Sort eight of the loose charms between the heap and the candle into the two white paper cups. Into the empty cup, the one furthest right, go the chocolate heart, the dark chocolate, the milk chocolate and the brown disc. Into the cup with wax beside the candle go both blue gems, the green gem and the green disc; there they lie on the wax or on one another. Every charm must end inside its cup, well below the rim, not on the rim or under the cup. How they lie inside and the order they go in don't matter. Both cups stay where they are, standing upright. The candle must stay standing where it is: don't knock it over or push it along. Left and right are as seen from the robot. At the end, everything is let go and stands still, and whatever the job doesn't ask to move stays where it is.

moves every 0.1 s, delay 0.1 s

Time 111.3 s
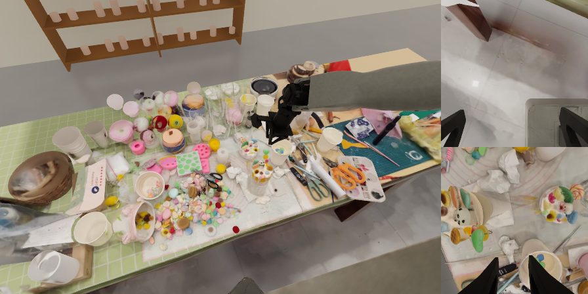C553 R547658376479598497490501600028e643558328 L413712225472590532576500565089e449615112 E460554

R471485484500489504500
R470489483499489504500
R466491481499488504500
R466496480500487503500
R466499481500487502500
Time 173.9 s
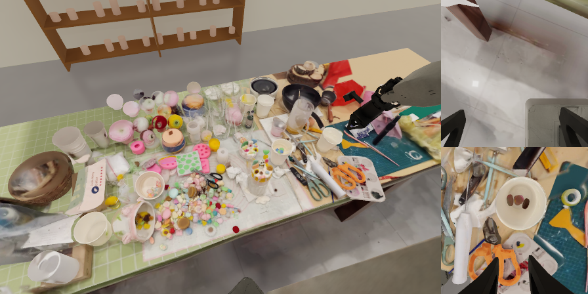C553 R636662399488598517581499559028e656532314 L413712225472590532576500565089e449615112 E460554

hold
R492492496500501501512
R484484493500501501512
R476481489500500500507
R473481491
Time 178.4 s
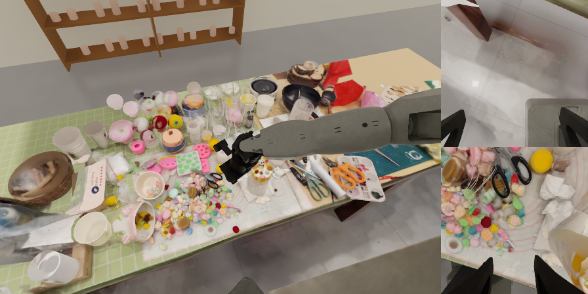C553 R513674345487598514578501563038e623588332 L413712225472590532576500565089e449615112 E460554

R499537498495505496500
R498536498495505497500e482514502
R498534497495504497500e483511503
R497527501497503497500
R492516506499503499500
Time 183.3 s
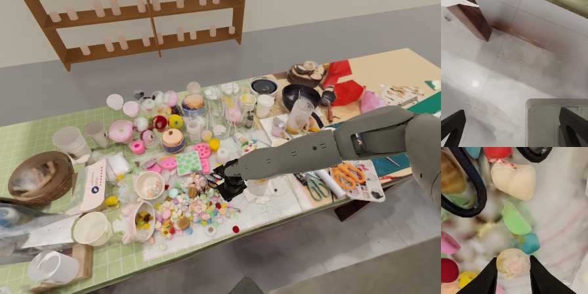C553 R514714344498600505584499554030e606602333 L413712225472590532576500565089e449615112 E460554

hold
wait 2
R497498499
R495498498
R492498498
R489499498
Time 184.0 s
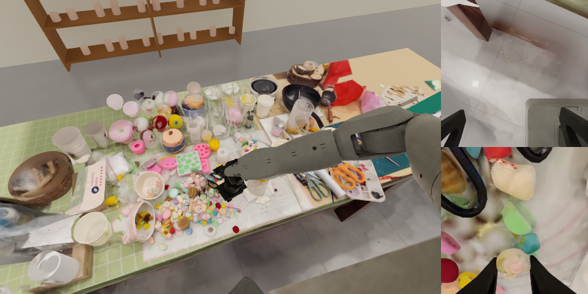C553 R514714344498600505584499554030e606602333 L413712225472590532576500565089e449615112 E460554

R488499497
R490499501
R492499504
R494499505
R496499503e495496504
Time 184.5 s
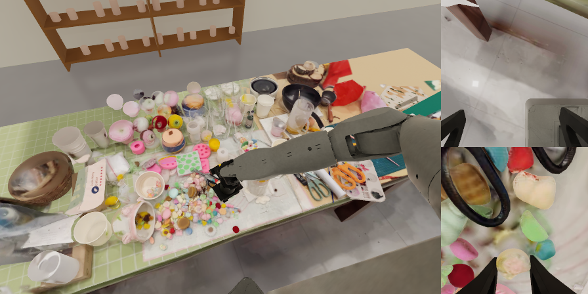C553 R510714344498600505584499554030e603603333 L413712225472590532576500565089e449615112 E460554

R498499501e496496504
R497498502
R498499501
hold
hold
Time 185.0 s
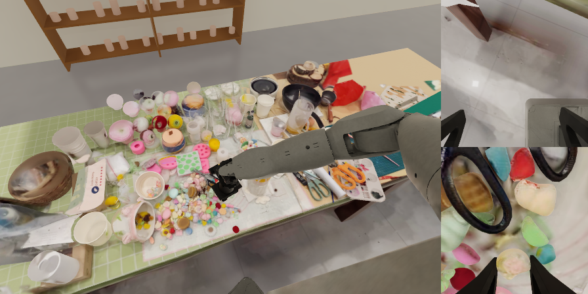C553 R509714345498600505584499555030e602603334 L413712225472590532576500565089e449615112 E460554

hold
R500499499500501500514
R500499500500501500505
hold
hold
hold
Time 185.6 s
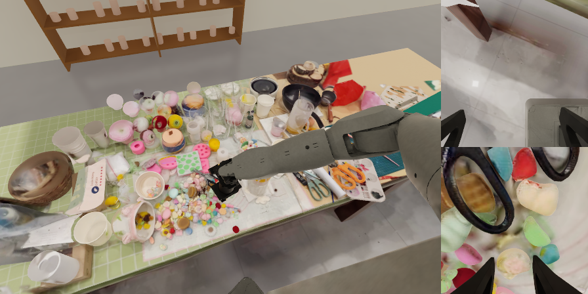C553 R509714344497600505584500554035e602602334 L413712225472590532576500565089e449615112 E460554

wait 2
R500487500
R500475500
R497459500
R498450504
R493448496
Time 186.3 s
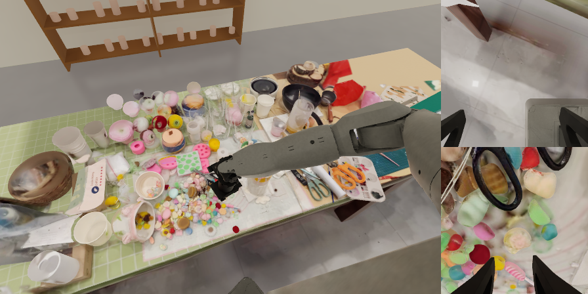C553 R508704342498600504584500554035e604599336 L413712225472590532576500565089e449615112 E460554

R489450488
R488461486
R487463488e484455528
R488466496e487463522
R489471500e491471517
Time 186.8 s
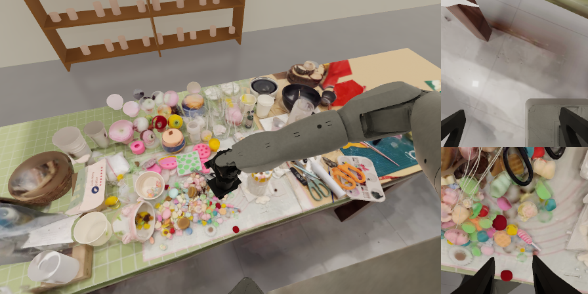C553 R506690337499600503584499554035e604590341 L413712225472590532576500565089e449615112 E460554

R492478504e495480511
R496486505
R499494505
R503500501
R503501501
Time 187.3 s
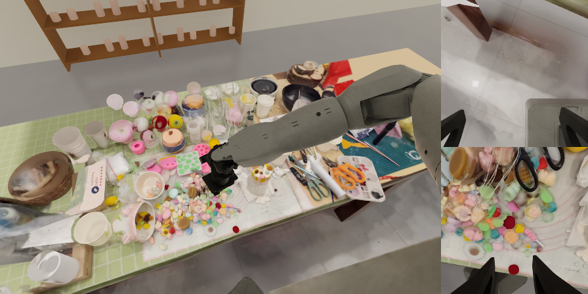C553 R502683337497600505584500554035e601583345 L413712225472590532576500565089e449615112 E460554

R502500501
R502499501
R502499501
hold
hold
hold
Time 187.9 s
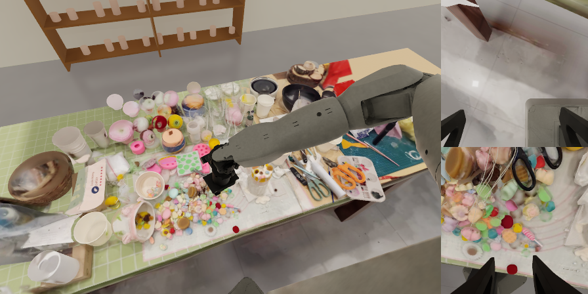C553 R503683337497600505584500554035e602583345 L413712225472590532576500565089e449615112 E460554

hold
hold
hold
hold
hold
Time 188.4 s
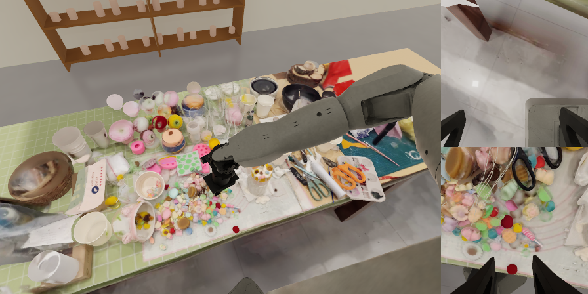C553 R503683337497600505584500554035e602583345 L413712225472590532576500565089e449615112 E460554

hold
hold
hold
hold
hold
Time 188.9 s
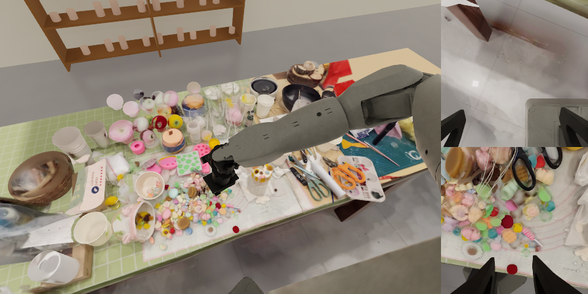C553 R503683337497600505584500554035e602583345 L413712225472590532576500565089e449615112 E460554

done
